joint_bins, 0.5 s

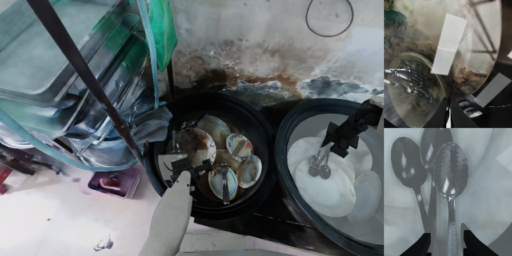R joints -51 -76 81 91 17 35 61, 448 -477 829, -15 14 -98, 64 77 1, 29. L joints -18 3 -21 -114 -95 38 73, 391 86 771, 38 7 -92, -88 -28 -39, 4. Torso joints -258. Base. Head -3 60. Camera 166 58 1511, 49 -2 -87, -3 -100 0

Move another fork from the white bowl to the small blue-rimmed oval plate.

115 120 120 154 105 117 161 84 128 128 128 128 128 128 128 7 128 128 128 128 128 128
